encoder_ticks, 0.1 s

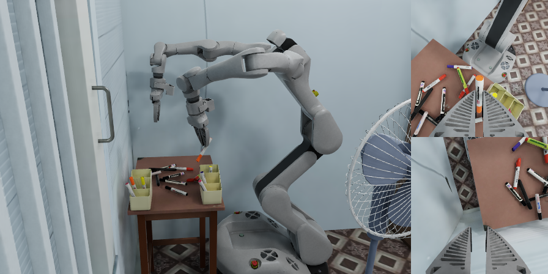R joints 49 -26 -123 -26 -14 78 43, 619 -297 228, 8 4 -100, 21 98 6, 32. L joints -64 55 126 -109 -23 -12 -71, 385 137 233, -23 -21 -95, -58 81 -4, 13. Camera 559 1782 870, -10 -93 -34, -99 11 0
2610,1755,646,1751,1888,2932,2533,32,1321,2676,3483,806,1787,1915,1241,13

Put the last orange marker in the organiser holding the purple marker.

2610,1755,646,1751,1888,2932,2533,32,1266,2746,3564,827,1720,1874,1238,6
